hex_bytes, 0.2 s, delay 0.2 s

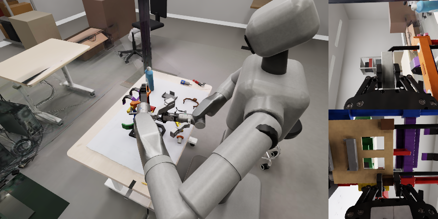R -50 730 717, -99 1 14, -1 -100 0, 18. L -95 511 685, -8 0 100, -1 100 0, 18. Camera 844, 0 69 72, 100 0 0

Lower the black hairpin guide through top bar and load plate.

80080680580080080095B8057FF802800800800FFF
